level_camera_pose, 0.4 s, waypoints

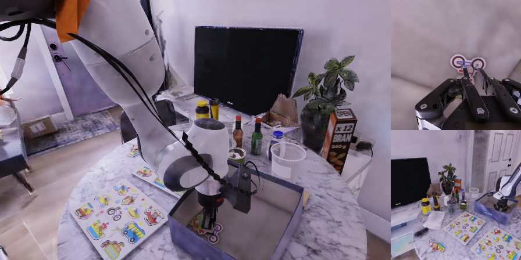R 12 562 429, -1 100 1, -25 0 -97, 23. Camera 599, -3 48 88, 100 6 0
R503640357499600501475500403023

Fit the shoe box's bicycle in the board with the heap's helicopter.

R504645358501600500475500403023
